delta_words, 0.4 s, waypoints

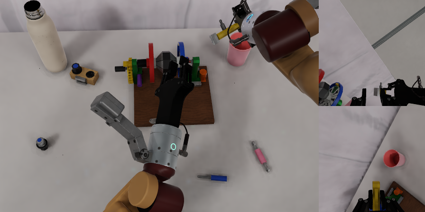R 175 544 529, -1 70 71, 46 64 -62, 13. L 38 544 421, 18 -13 97, 59 -78 -22, 26. Camera 774, 0 86 51, 100 0 0

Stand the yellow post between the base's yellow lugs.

R left 43 up 28 near 1 tipaway 7 cw 9 tipleft 12 close 13 L right 9 up 16 away 25 tipaway 5 cw 3 tipright 10 open 1
